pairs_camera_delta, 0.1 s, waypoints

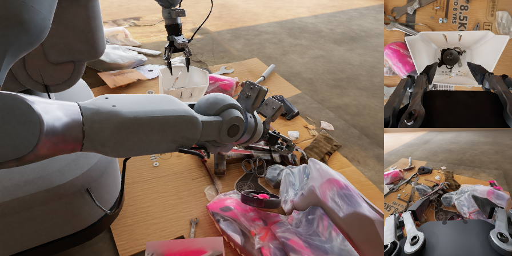R 219 26 810, 59 15 79, 67 46 -58, 101. L -50 -230 1291, 13 94 33, -89 25 -37, 71. Camera 718, 1 -81 -59

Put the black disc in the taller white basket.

L: position x=-1 y=-78 z=-45 rotation rx=+0.0 ry=+0.8 rz=-0.7 grip=+2
